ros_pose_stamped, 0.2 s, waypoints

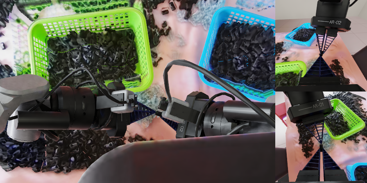R 252 -58 126, 25 64 -72, 93 -36 0, 10. L 261 -28 132, -4 -89 -45, -100 5 0, 0. Camera 139 13 1017, 19 -1 -98, -8 -100 0
right_pose: {position: {x: 0.2516, y: -0.0578, z: 0.1263}, orientation: {x: -0.764, y: -0.527, z: -0.306, w: 0.211}}
right_gripper: {position: 0.0099}
left_pose: {position: {x: 0.2609, y: -0.0282, z: 0.1321}, orientation: {x: 0.587, y: -0.616, z: 0.362, w: 0.379}}
left_gripper: {position: 0.0000}

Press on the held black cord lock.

right_pose: {position: {x: 0.2623, y: -0.0523, z: 0.1289}, orientation: {x: -0.769, y: -0.521, z: -0.306, w: 0.209}}
right_gripper: {position: 0.0000}
left_pose: {position: {x: 0.2627, y: -0.0167, z: 0.1366}, orientation: {x: 0.592, y: -0.611, z: 0.366, w: 0.375}}
left_gripper: {position: 0.0400}
